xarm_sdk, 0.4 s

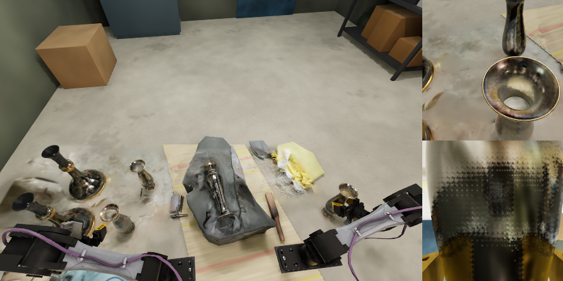R 233 -583 144, 81 27 -53, -31 95 2, 63. L 212 570 289, 89 -21 -41, -26 -96 -8, 92. Camera -86 77 1118, 64 -4 -77, -10 -99 -3
right.set_servo_cartesian([232.8, -582.9, 143.7, 178.1, 58.2, -163.6])
right.set_gripper_position(575)
left.set_servo_cartesian([212.2, 570.1, 289.0, -169.2, -65.3, -25.0])
left.set_gripper_position(845)

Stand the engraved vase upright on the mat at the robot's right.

right.set_servo_cartesian([230.8, -581.7, 140.2, 174.2, 60.0, -168.1])
right.set_gripper_position(201)
left.set_servo_cartesian([207.3, 556.7, 280.3, -182.0, -64.9, -13.4])
left.set_gripper_position(850)
